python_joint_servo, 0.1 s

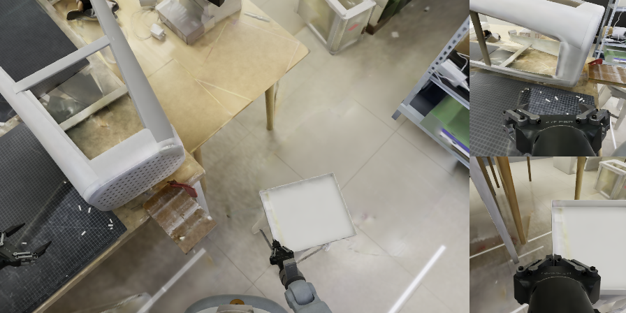R joints -82 73 2 68 14 3 5, 364 -141 -266, 73 22 -64, 29 -96 0, 2. L joints 117 -47 -92 -85 -27 11 75, 294 584 142, 71 -41 -57, -49 -87 2, 102. Camera 75 -4 1303, 38 2 -93, 3 -100 -1
right.servo_j([-1.423, 1.269, 0.030, 1.190, 0.238, 0.044, 0.088])
right.gripper.move(0.002)
left.servo_j([2.039, -0.818, -1.605, -1.478, -0.467, 0.196, 1.312])
left.gripper.move(0.102)

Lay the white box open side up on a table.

right.servo_j([-1.427, 1.269, 0.028, 1.196, 0.237, 0.044, 0.088])
right.gripper.move(0.000)
